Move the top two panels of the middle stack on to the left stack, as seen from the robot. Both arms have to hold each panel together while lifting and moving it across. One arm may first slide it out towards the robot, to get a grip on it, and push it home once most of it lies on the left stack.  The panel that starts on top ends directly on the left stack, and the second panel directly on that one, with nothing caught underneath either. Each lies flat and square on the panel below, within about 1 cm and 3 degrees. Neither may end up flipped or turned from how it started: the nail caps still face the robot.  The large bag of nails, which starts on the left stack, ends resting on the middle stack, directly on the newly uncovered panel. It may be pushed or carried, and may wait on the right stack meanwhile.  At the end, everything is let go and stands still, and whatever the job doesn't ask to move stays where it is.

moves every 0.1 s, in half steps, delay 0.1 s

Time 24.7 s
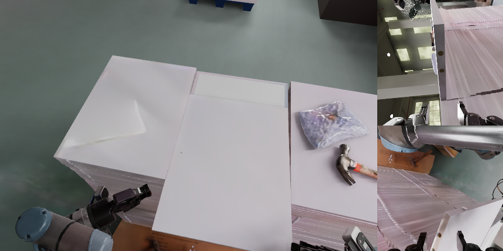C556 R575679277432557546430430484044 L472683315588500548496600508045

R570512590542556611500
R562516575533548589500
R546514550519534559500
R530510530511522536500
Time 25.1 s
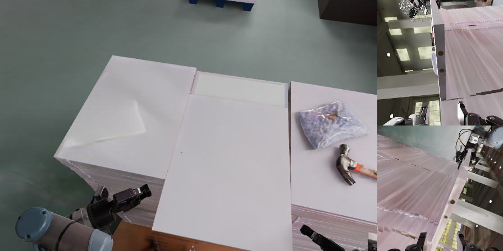C556 R583680288428511569467408480044 L472683315588500548496600508045

R517506516505512519500
R510504508502506510500
R505502503501502506500
R504502501
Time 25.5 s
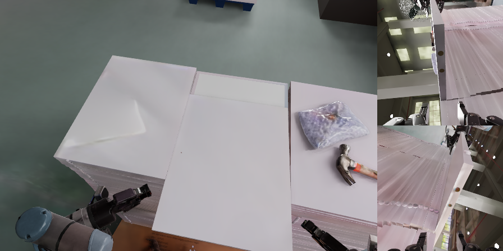C556 R585681291432501574476405479044 L472683315588500548496600508045

hold
hold
hold
hold
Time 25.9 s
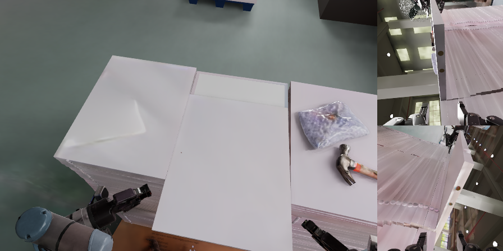C556 R586682291433499574478405479044 L472683315588500548496600508045

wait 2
R491500504 L508500500
R482500511 L519500501
R464500521 L542500502
R446500530 L563500503
R432500534 L577500501
R424500536 L586500499
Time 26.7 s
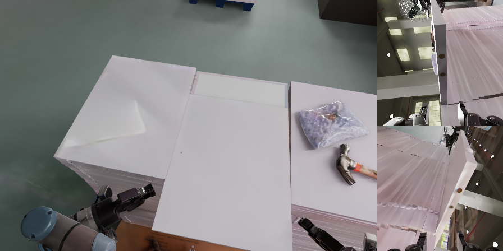C556 R582682293432500574477405479044 L476683316588500548496600508045

R427500531 L581500496
R433500527 L573500494
R447500520 L554502495
R462500514 L538502495
